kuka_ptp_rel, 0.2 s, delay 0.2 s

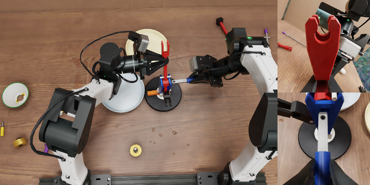R joints -2 111 84 -69 -44 -99, 344 -146 139, -5 70 -71, 100 8 0, 17. L joints -20 114 58 55 65 -29, 384 -43 217, 10 -100 0, -86 -8 50, 12. Camera 36 40 917, 32 1 -95, -2 -100 -1

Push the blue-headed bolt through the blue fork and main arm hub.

R: PTP_REL {A1 0.00, A2 0.27, A3 0.62, A4 -0.37, A5 0.01, A6 -0.13}
R: GRIP(0.0)
L: GRIP(0.0)
